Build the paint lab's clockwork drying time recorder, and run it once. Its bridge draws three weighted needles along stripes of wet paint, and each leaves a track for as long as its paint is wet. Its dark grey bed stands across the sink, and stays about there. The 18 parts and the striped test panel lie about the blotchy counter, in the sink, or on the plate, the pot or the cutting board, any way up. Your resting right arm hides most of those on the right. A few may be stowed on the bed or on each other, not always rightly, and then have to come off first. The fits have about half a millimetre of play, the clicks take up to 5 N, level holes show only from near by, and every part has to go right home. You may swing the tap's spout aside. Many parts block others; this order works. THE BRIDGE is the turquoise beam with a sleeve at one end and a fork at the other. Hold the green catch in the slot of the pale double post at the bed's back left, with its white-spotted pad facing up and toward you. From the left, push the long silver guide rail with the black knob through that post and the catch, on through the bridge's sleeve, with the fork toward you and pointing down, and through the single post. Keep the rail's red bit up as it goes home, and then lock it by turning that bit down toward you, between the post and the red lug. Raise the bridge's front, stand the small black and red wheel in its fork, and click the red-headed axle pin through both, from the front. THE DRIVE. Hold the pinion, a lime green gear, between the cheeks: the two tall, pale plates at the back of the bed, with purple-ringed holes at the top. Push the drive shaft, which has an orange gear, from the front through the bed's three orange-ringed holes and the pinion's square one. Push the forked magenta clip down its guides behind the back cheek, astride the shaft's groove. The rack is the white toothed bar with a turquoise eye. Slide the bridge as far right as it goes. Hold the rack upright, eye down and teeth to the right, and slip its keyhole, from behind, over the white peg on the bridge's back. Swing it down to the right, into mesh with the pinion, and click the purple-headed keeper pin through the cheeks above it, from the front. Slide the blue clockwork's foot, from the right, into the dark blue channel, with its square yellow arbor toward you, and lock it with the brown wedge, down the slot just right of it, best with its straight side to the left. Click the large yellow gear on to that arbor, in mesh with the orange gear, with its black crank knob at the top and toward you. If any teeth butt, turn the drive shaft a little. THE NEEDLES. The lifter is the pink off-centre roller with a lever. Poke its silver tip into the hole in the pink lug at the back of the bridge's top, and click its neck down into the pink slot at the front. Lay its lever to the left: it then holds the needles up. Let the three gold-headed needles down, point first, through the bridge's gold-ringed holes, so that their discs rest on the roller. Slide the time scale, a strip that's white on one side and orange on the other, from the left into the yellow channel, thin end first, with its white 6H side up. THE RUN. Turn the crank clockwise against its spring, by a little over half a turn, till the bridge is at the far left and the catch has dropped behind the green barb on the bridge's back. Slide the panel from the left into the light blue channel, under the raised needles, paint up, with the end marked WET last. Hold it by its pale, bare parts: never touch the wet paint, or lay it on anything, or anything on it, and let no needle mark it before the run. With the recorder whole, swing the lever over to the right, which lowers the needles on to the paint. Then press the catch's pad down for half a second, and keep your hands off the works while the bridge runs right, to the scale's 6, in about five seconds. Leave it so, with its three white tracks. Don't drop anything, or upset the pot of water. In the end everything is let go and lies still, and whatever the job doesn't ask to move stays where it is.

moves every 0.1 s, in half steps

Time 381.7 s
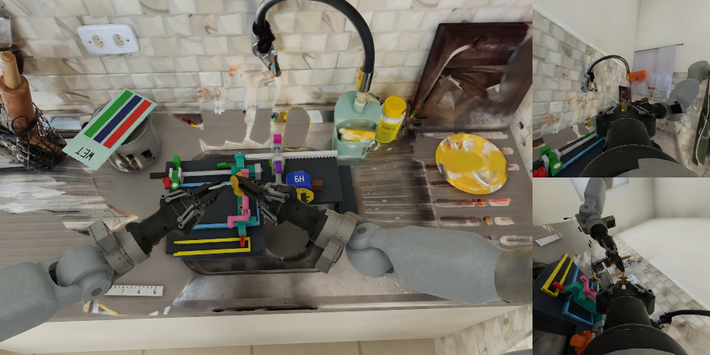C562 R481682350412489546529410534011e600623280 L477678344582489556555488417013e351640254

L444504459e463518419
R498500500506498497491 L425518454496506511500e459516394
R498498500509498492491 L415526454496510521500
R498496500520496484491 L398534461496514533500
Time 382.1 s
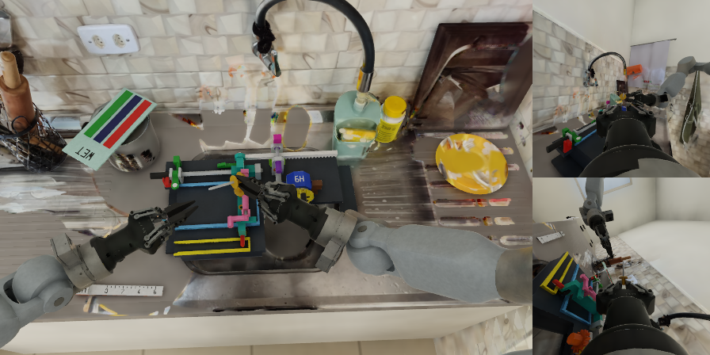C562 R481681349411490544525408529011e600622280 L462684334586501550550492414013e344642235

R495494497528492477491 L388550463493520542500
R496494499537490469491 L379548471493520544500
R496492499544488464491 L377548473495518543500
R496490499548486461491 L379548471495518543500
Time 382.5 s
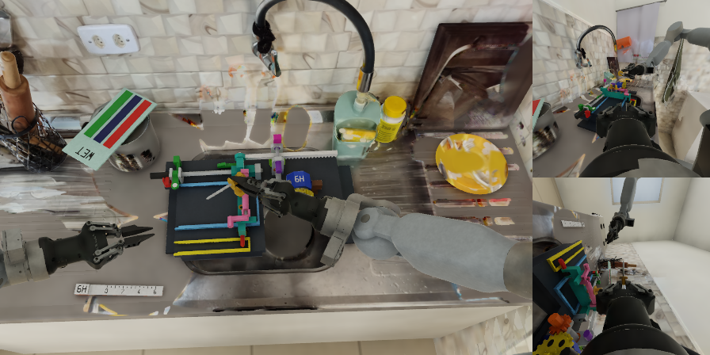C562 R479680348406500534501400502011e598615278 L439696324588532534536501407013e342644219

R496490499550486459491 L381548470493518544500
R496488499552486458491 L381546472494520546500
R495486497550486459491 L379548471494520546500
R495488497550486459491 L381548468493520544500
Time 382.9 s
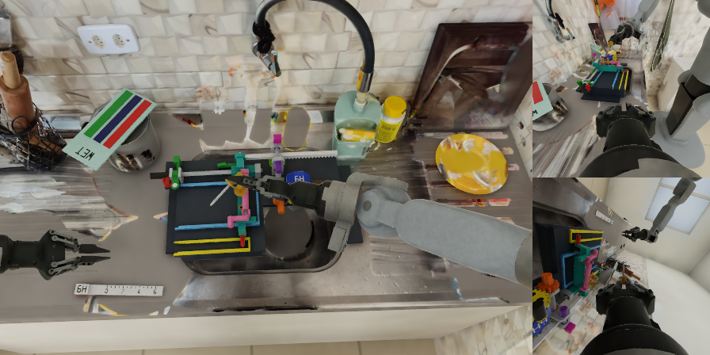C562 R479679347405517528474410465011e595604275 L415708316576562517519504402013e342645217

R493488495550486461491 L385548467493520544500
R493494495550486461491 L387548467493520544500
R493498493550486459491 L387548467493522544500
R495504493550484459491 L414536474494516534500
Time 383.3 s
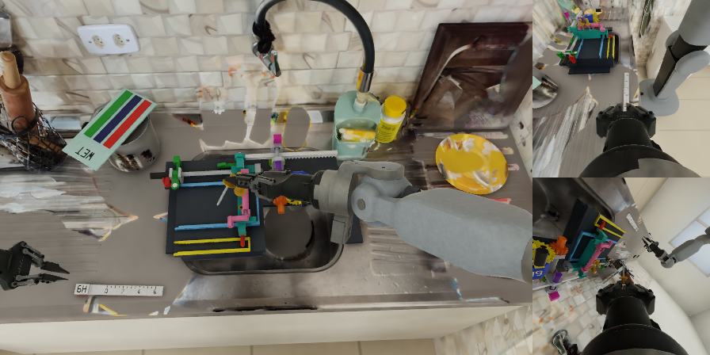C562 R478678347410534528456440432011e588593271 L391718308554584503502502400013e342644219

R494508491550484459491 L443522486496510523500
R495516495550486459491 L472510493500506512500
R492518491548486459491 L492500501
R498528490542486464491 L500498502
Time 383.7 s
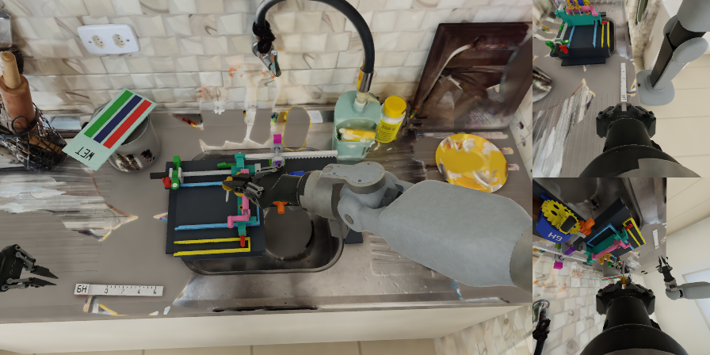C562 R477681347419548534453483413011e578582268 L386721307548588500498501400013e342643219

R500534490537488469491
R509548494519494482491e460488513
R511554494505498493491
R514542500
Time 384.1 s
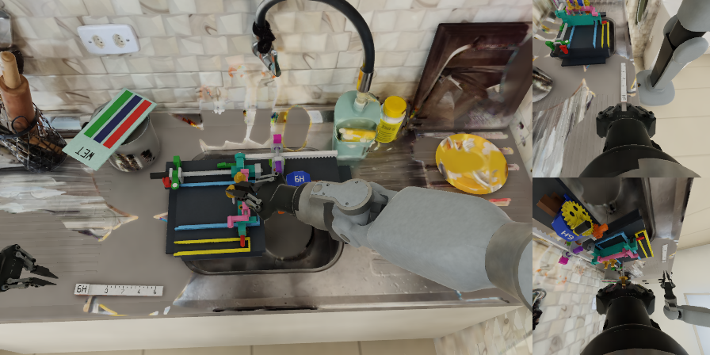C562 R479689346423552538455499410011e571580270 L386720307548588500498501400013e342643219

R505518495
R500504498
R500504498
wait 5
R504506501
R509510503
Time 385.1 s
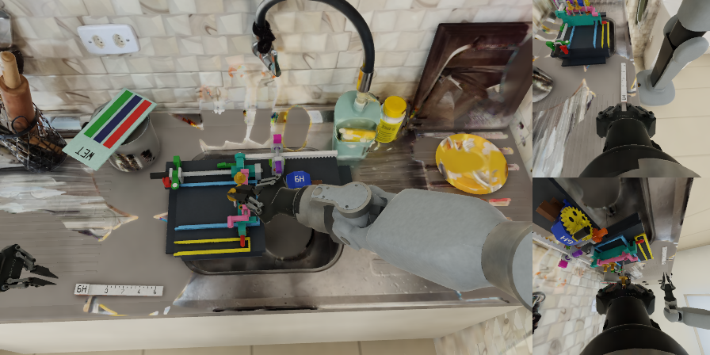C562 R479691346424553538456499410011e571581271 L386720307548588500498501400013e342643219

R511510504498500502491
R511508506e529520505
R512508508e533522504
R507504507501504504491
